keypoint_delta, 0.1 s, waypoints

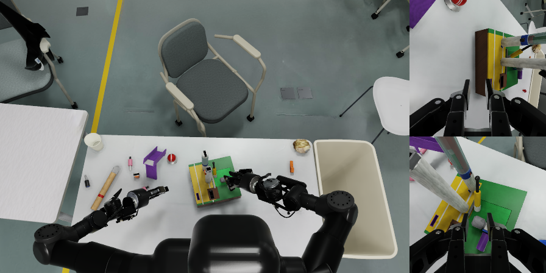R 102 1213 351, -56 72 41, 76 24 61, 30. L -181 1229 292, 61 69 40, 70 -70 16, 24. Camera 1372, 0 91 41, 100 0 0

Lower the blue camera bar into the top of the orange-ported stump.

R543488515523529480534525483 L500500500503496501497503499
